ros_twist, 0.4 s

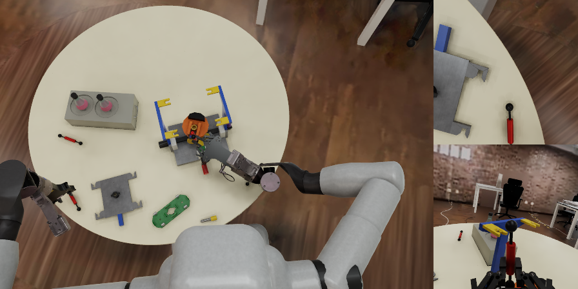R 421 33 213, 59 80 10, 77 -60 19, 11. L 323 501 83, 1 0 -100, -48 87 -1, 32. Camera 63 -4 1176, 33 -2 -94, -11 -99 -2

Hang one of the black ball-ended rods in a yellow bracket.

right_twist: {linear: {x: 0.040, y: -0.075, z: -0.051}, angular: {x: 0.14, y: 0.40, z: -0.50}}
right_gripper: {position: 0.000}
left_twist: {linear: {x: 0.000, y: 0.000, z: 0.000}, angular: {x: 0.00, y: 0.00, z: 0.00}}
left_gripper: {position: 0.032}
